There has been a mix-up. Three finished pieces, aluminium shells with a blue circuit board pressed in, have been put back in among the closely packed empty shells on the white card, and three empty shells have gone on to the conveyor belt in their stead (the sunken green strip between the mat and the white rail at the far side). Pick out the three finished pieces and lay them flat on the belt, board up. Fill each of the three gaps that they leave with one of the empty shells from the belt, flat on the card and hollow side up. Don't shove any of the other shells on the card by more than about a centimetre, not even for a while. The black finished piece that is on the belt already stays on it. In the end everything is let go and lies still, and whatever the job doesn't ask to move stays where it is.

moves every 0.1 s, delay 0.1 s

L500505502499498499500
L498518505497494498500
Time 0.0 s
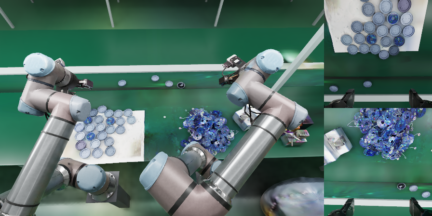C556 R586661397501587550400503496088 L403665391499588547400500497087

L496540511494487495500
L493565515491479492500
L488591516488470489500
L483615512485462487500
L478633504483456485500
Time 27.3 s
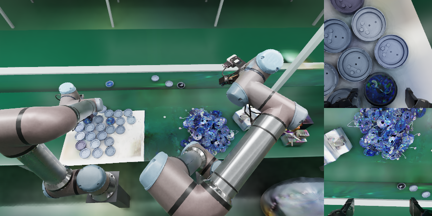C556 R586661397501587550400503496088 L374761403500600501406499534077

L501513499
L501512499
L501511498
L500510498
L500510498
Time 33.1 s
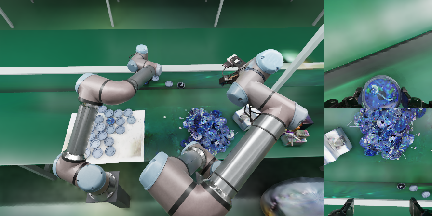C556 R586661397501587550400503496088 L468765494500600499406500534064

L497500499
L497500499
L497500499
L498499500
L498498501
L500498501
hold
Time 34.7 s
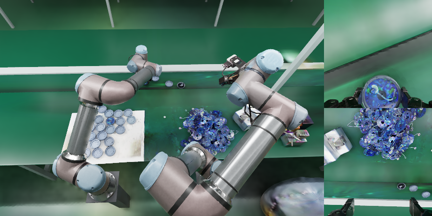C556 R586661397501587550400503496088 L467766494500600500406500534064

L500511499
L500511499
L500508499
L500506498
L500504498500500500514
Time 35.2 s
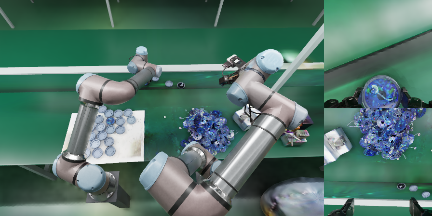C556 R586661397501587550400503496088 L467768494500600500406500534064

L500503498500500500506
L500496499500500500506
L500489499500500500506
L500484499500500500512
L500481499500500501508
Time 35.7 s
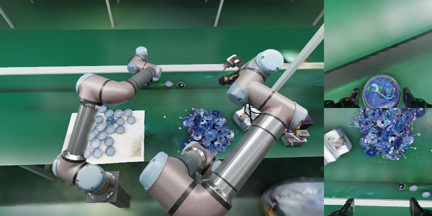C556 R586661397501587550400503496088 L467768494500600500406500534071

L500484500500500501510
L500489500500500501510
L500494500
L500497500
hold
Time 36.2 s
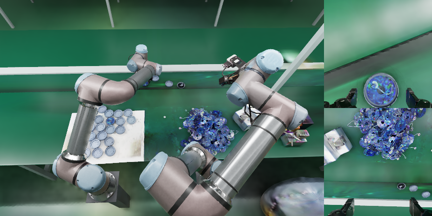C556 R586661397501587550400503496088 L467764494500600500406500534080

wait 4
L515501501
L552502504
L599505504
L639510498
L621509497
L626510489
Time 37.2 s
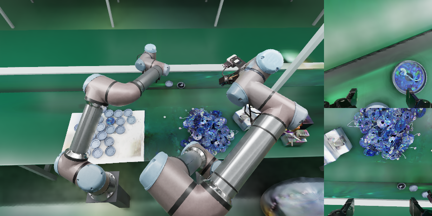C556 R586661397501587550400503496088 L486764495500600500406499534080

L604510486
L575508488
L548507491
L526505494
L513504497
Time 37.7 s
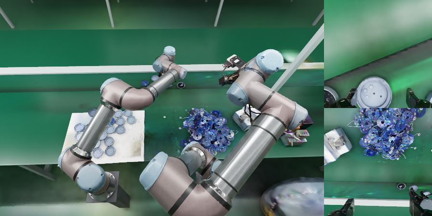C556 R586661397501587550400503496088 L514765493499600500406499534080

L506504498
L502504499
L501503499
L500502500
L499501500
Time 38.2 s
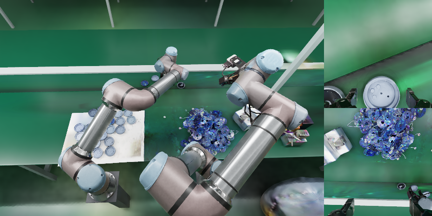C556 R586661397501587550400503496088 L517766492499600500406499534080

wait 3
L500501503
L501502506
L501505506
L502507505
L501509503
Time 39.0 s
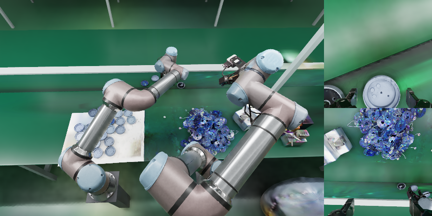C556 R586661397501587550400503496088 L517767493499600500406500534080

L501509502
L500509501
L500508501
L500505501
L500504500
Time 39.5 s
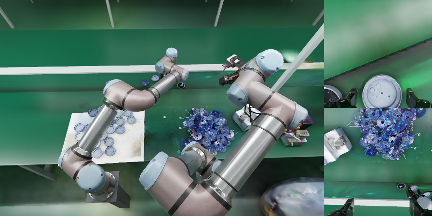C556 R586661397501587550400503496088 L517769493500600500406500534080

L500502500500500500468
L500500500500500500468
L500499500500500500468
hold
L500498500500500500482
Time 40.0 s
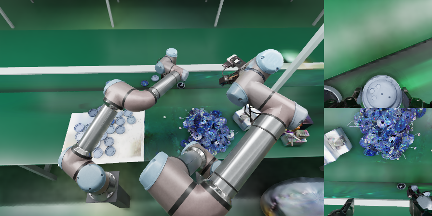C556 R586661397501587550400503496088 L517770493500600500406500534065

L500498500500500500484
L500492500500500500484
L500486500500500500484
L500480501
L500475501
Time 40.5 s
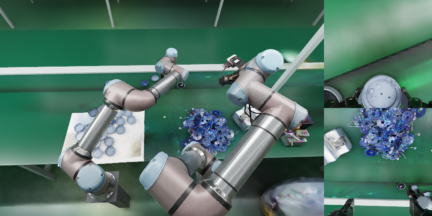C556 R586661397501587550400503496088 L517769493499600499406499534064

L500476501
L500482501
L500487501
L501492501
L501495501
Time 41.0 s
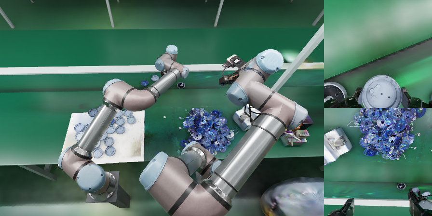C556 R586661397501587550400503496088 L517763493499600499406499534064

L501497501
hold
hold
hold
hold
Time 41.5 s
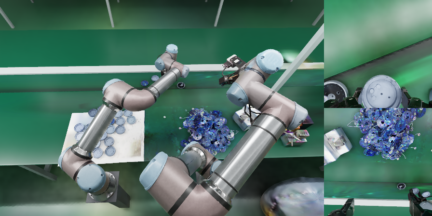C556 R586661397501587550400503496088 L517762494500600500406500534064

hold
L496501500
L486499502500498500490
L469497503500496500490
L448493505500494500490
L425490505500491500490
L404488502500489500490
L383486497500487500490
